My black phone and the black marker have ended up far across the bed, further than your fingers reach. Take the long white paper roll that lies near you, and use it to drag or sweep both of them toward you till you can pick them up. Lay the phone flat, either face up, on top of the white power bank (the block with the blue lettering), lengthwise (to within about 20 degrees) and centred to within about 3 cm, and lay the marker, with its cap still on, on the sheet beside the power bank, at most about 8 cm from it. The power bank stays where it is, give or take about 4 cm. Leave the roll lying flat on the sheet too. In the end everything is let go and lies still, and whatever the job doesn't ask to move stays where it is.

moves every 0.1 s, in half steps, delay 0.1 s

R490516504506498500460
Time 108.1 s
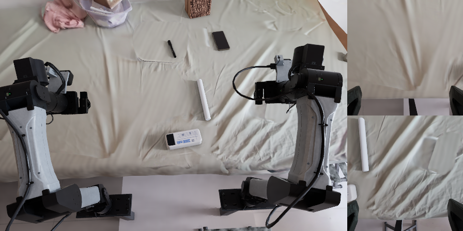C560 R580646353497587550600502502098 L415647345500587549600498505098

R479532510508498501460
R468550515516496500464
R457548524526496499485
R455546531533496501492
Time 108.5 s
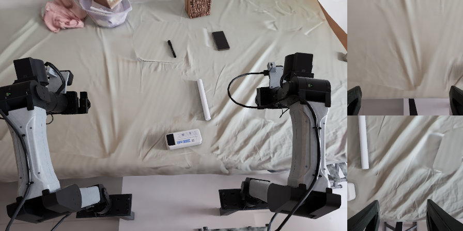C560 R576655353496587549600502505049 L415647345500587549600498505098

R456542538537498502500
R457540545537498502500
R457538548538498504500
R457536548538500504500
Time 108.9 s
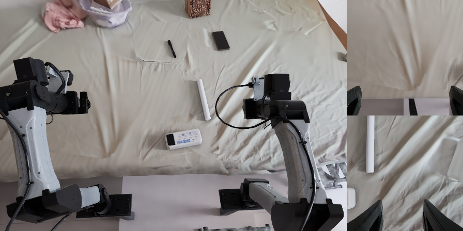C560 R568668355492582557599502510045 L415647345500587549600498505098

R457536548541500504500
R454532548541500504500
R456532549542500506500
R456528549541500507500
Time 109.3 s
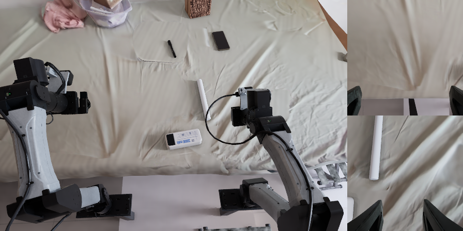C560 R561681358490575565599501514045 L415647345500587549600498505098

R456528549542500508500
R454524551542500508500
R453526552542500508500
R453528552540500510500
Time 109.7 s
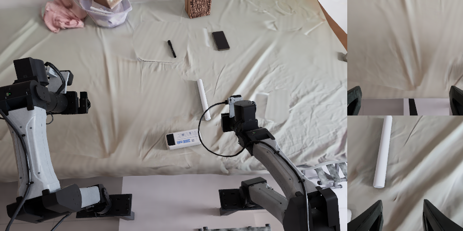C560 R553693361487567573598500518045 L415647345500587549600498505098

R451526551542500511500
R456518549542500511500
R459506547542500511500
R464490544540500513500
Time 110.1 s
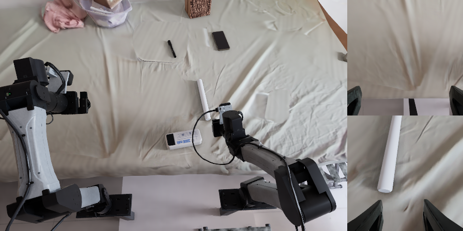C560 R547706364484560578598499521045 L415647345500587549600498505098

R473470539536502514500
R478468535532502512500
R480474528528502510500
R482490521521500508500
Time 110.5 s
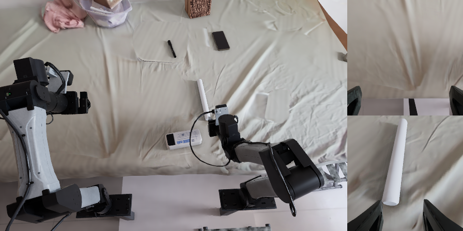C560 R543708368482550584598499522045 L415647345500587549600498505098

R485496516517500507500
R486490515518500508500
R485490513517500507500
R485492513515500505500
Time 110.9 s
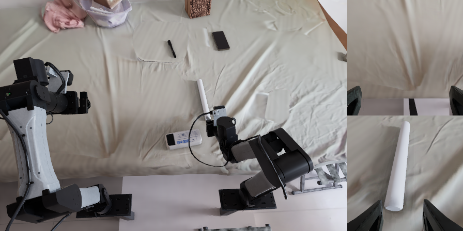C560 R542711370480547586597499523045 L415647345500587549600498505098

R485492513514500507500
R489490512512502505500
R492486509511502506500
R495484507510502505500
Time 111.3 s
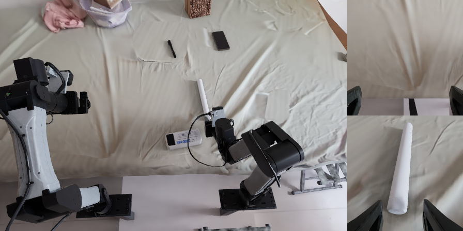C560 R540712371479544588597499523045 L415647345500587549600498505098

R497486505507502505500
R497490503
R497494503
R498494501
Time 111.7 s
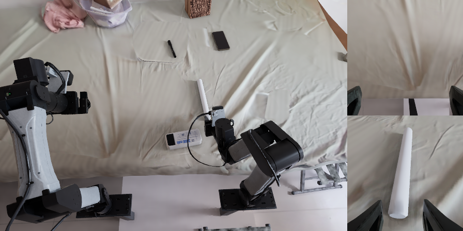C560 R540711371479541589597500523045 L415647345500587549600498505098

hold
hold
hold
hold
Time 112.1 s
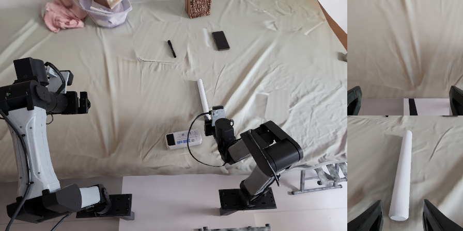C560 R540710372479540589598501522045 L415647345500587549600498505098

hold
R492522512
R488540526503500500500
R487550530
R485532534510500502500
R487502530517500507500
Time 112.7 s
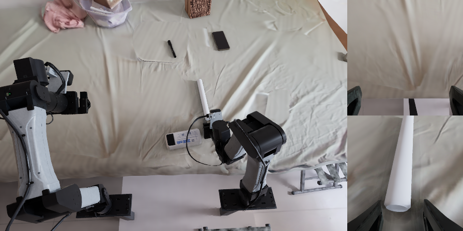C560 R539720373480544588598500522045 L415647345500587549600498505098

R492506518511500504500
R495508510
R497510505
R498510504499498496460
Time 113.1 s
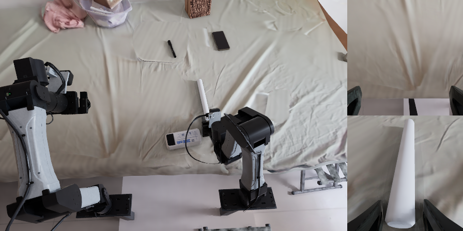C560 R538720375479537590598501522045 L415647345500587549600498505098

R498510504497498497460
R498512501496498495476
R498512501496498495480
R498512501496498495480
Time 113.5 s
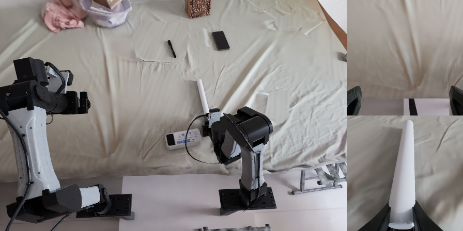C560 R538720376480537591598502521021 L415647345500587549600498505098

R498510501497498497480
R498500513
R498488525
R497478551497494497490
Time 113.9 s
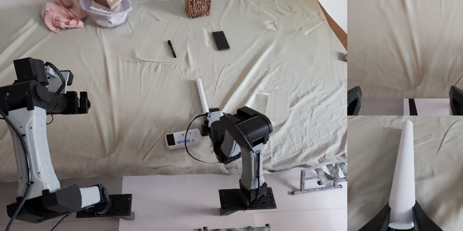C560 R537720377479537591598501522020 L415647345500587549600498505098

R495468568497490497490
R497464582500488500490
R494462585501488502490
R490464586504486502490
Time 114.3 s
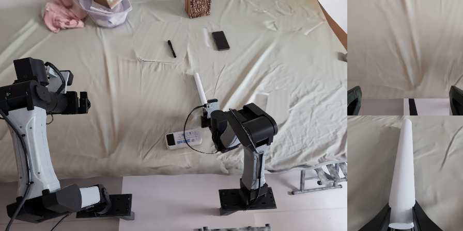C560 R537718388477539589597500524020 L415647345500587549600498505098

R487468586504484502490
R490478586503484500490
R491488584500484500490
R493492583500484500490
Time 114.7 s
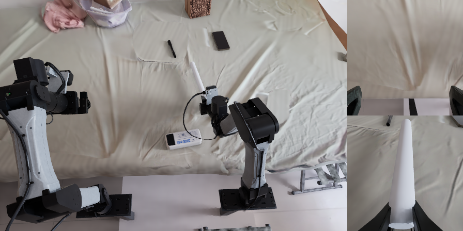C560 R535714403472537589595501530020 L415647345500587549600498505098

R491488584500486500490
R491488584501486502490
R493488586501486502490
R494488587503486500490
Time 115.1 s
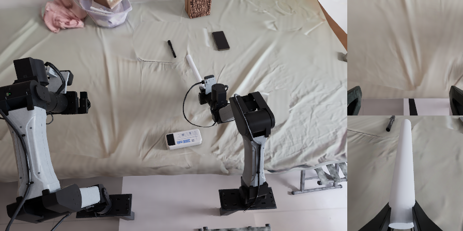C560 R533713417467537587593501536020 L415647345500587549600498505098

R496490586503486500490
R496490586501486502490
R494490587501484502490
R497492588501484502490
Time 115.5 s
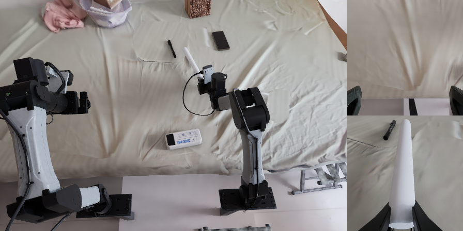C560 R532713432461536585591501541020 L415647345500587549600498505098

R496494586501486502490
R497496585501486502490
R496498583501486502490
R499498554501488502490
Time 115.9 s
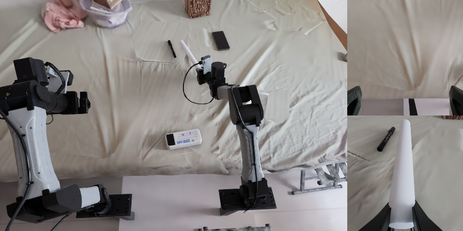C560 R530713447456535583588501547020 L415647345500587549600498505098

R502498548500490500490
R503498546498490501490
R501492555501490502490
R505494536501494502490
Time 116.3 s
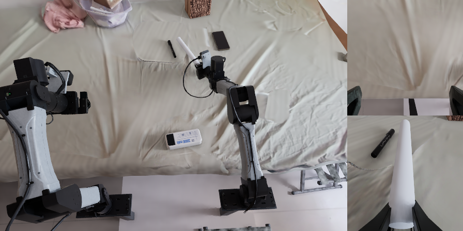C560 R529714456452535580586501551020 L415647345500587549600498505098

R508498527501494502490
R508498525
R505492530504494502490
R507490526
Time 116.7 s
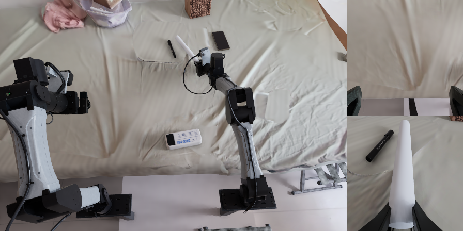C560 R528715461450535579585502553020 L415647345500587549600498505098

R508490522
R508488522
R510490523503496500490
R510490523
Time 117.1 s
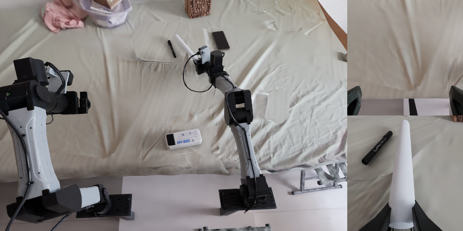C560 R528716464449535578584502554020 L415647345500587549600498505098

R512490516
R512494508
R513492502
R511488504
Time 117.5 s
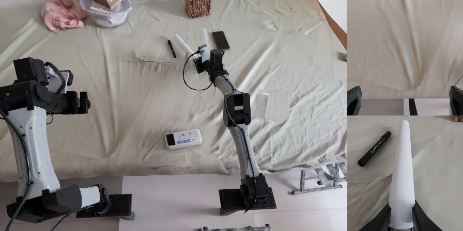C560 R528716466449536578584502555020 L415647345500587549600498505098

R510484505505498503490
R510484505505500503490
R507484505
R501486504
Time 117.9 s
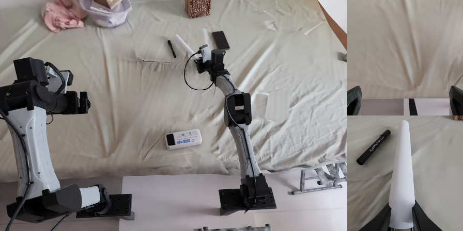C560 R529716466448536577584503555020 L415647345500587549600498505098

R497486503
R496490501
R497494500
R497496500
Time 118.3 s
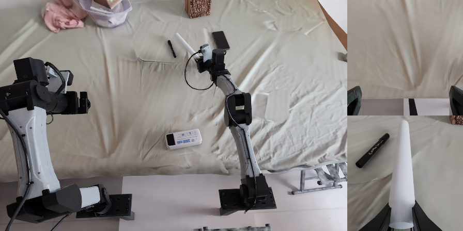C560 R530715466448534578584502555020 L415647345500587549600498505098

hold
hold
hold
R502516493492498497490
R508530488488498492490
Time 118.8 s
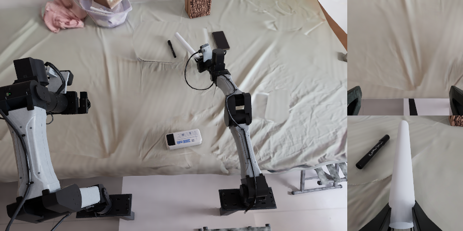C560 R530715467448534578584501555020 L415647345500587549600498505098

R505536485484496490490
R501538483484496490490
R494526484488496492490
R487514488493496492490
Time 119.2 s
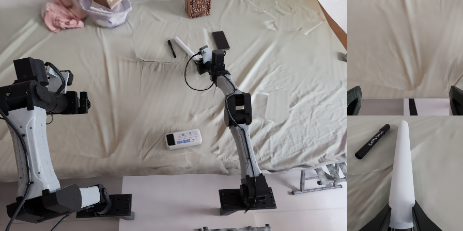C560 R530718465448539576583503555020 L415647345500587549600498505098

R471514485492494494490
R463514482492492494490
R446514475492486494490
R430514468492480494490
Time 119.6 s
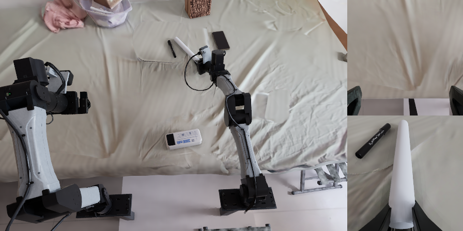C560 R529719465448539576583502556020 L415647345500587549600498505098

R423512458492468494490
R427508450495460494490
R436504445495454494490
R442502439495452494490
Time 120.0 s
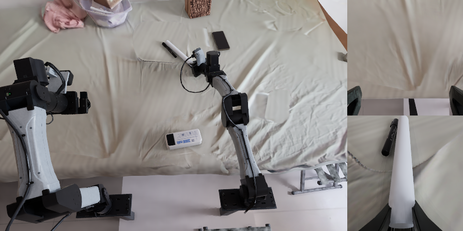C560 R520720460439541568575502566020 L415647345500587549600498505098

R444502432493450495490
R441502427492450494490
R443502420490450495490
R445502415489448494490
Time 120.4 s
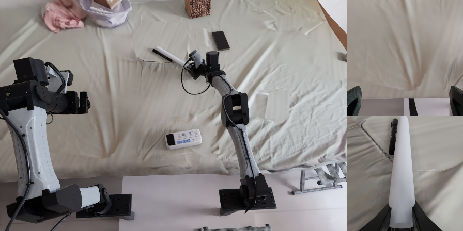C560 R514720454427541555561500580020 L415647345500587549600498505098

R447502409489448494490
R450502406489448494490
R453502403490450495490
R454502399490450495490
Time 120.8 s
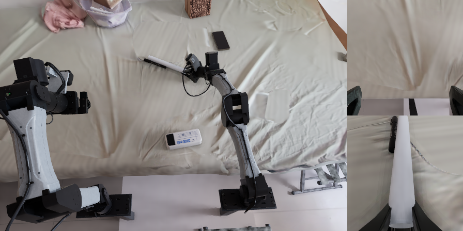C560 R509720445418543539543500590020 L415647345500587549600498505098

R460500397490450495490
R465500393490452495490
R473500390490454495490
R478500389489454494490
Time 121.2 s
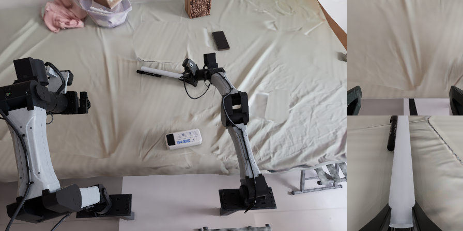C560 R505720434413544521523499597020 L415647345500587549600498505098

R482500388490456495490
R486498387489456496490
R492498385489458496490
R495496382488458495490
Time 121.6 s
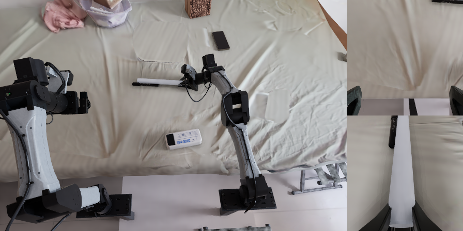C560 R504720423411545505505497600020 L415647345500587549600498505098

R499496387488462495490
R502496390488464495490
R504496401486470493490
R503496412485474495490
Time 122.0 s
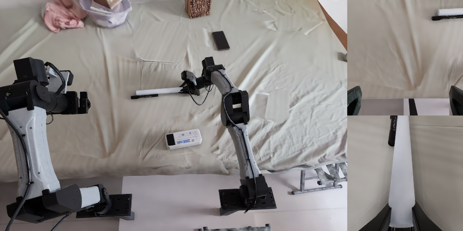C560 R504720412412546491488496599020 L415647345500587549600498505098

R502486432484482500490
R499476450486488505490
R495450470483496517490
R493426482484500530490
